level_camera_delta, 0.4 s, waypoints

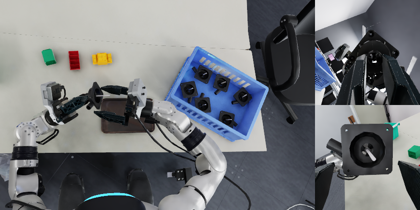R -21 675 153, -99 3 16, 16 38 91, 74. L -61 674 160, 75 -55 36, -36 -80 -47, 17. Camera 860, 18 96 21, 98 -18 0

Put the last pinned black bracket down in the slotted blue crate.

R501498502500501501501 L500500500500500500483
